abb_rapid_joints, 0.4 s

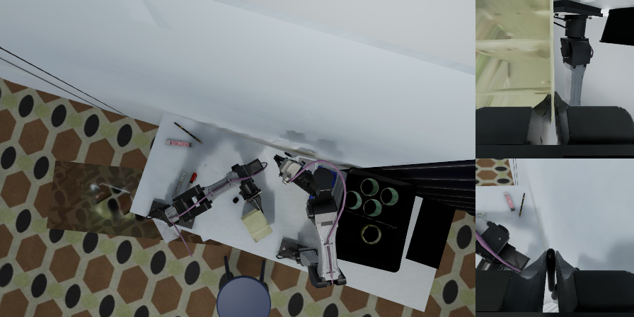R joints 24 91 105 -37 -42 -29, 351 -42 400, 35 89 -29, 93 -29 22, 10. L joints -44 117 74 -47 67 -92, 143 -62 130, -63 -66 -40, 73 -68 -2, 2. Camera 251 63 1471, 6 2 -100, 28 -96 -1
T_ROB_R: MoveAbsJ [24.3,91.1,105.5,-37.3,-41.7,-29.2], vmax, fine, tool0;
T_ROB_R: g_MoveTo 10.4;
T_ROB_L: MoveAbsJ [-43.7,116.6,73.5,-46.8,66.7,-91.5], vmax, fine, tool0;
T_ROB_L: g_MoveTo 2.5;

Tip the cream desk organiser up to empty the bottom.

T_ROB_R: g_MoveTo 0.0;
T_ROB_L: MoveAbsJ [-45.3,112.5,83.7,-61.1,54.4,-90.8], vmax, fine, tool0;
T_ROB_L: g_MoveTo 0.0;
